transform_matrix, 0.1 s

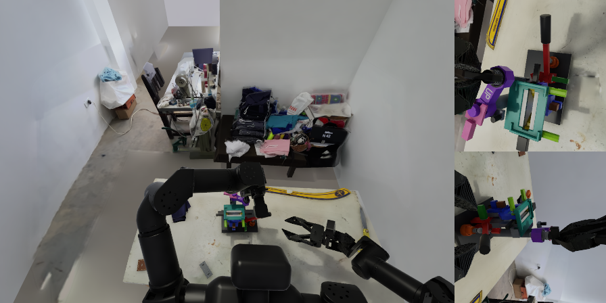R 348 -172 168, 35 89 -28, 93 -37 -1, 44. L 449 7 251, 28 7 -96, -25 97 0, 11. Camera -62 75 1182, 63 3 -77, 7 -100 1
right matrix: 0.112 0.928 0.355 0.348 0.254 -0.372 0.893 -0.172 0.961 -0.010 -0.278 0.168; gripper: 0.044
left matrix: -0.927 -0.252 0.278 0.449 -0.241 0.968 0.075 0.007 -0.288 0.002 -0.958 0.251; gripper: 0.011

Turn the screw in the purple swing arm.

right matrix: 0.111 0.928 0.355 0.348 0.254 -0.372 0.893 -0.172 0.961 -0.009 -0.278 0.168
left matrix: -0.960 0.026 0.280 0.445 0.026 1.000 -0.004 0.007 -0.280 0.003 -0.960 0.250; gripper: 0.000
